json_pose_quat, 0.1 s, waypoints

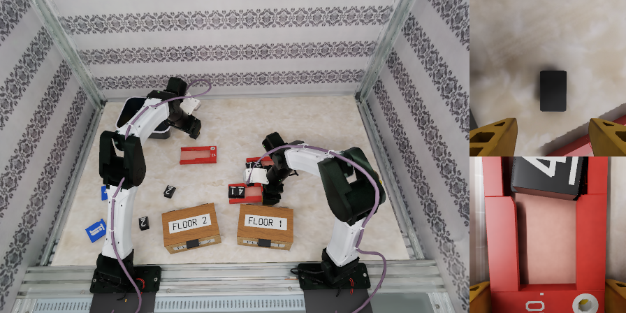R 279 -119 16, -2 34 -94, 100 6 0, 70. L 524 150 73, 34 -16 -92, -45 -89 -1, 48. Camera -167 -41 893, 56 2 -83, -1 -100 -3
{"right": {"position": [0.279, -0.119, 0.016], "rotation": [0.127, -0.676, -0.716, -0.118], "gripper": 0.070}, "left": {"position": [0.524, 0.150, 0.073], "rotation": [0.041, 0.954, -0.228, 0.190], "gripper": 0.048}}

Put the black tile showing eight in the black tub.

{"right": {"rotation": [0.127, -0.676, -0.716, -0.119], "gripper": 0.061}, "left": {"position": [0.526, 0.150, 0.059], "rotation": [0.042, 0.954, -0.230, 0.188], "gripper": 0.049}}
